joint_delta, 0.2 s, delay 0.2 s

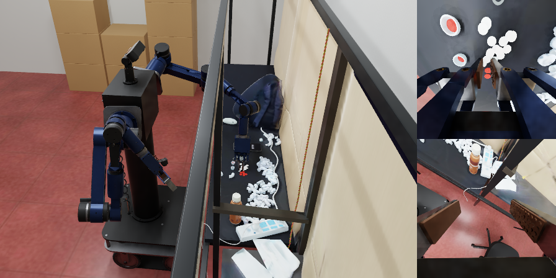R joints 87 -68 -147 87 141 -22, 237 -507 311, 55 0 -84, 47 -82 31, 75. L joints 2 95 -27 70 -68 47, 502 -4 20, 0 -19 -98, 100 1 0, 12. Camera 491 -1559 1264, -9 82 -56, 99 10 0

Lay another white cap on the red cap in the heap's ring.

L495495493498496497499
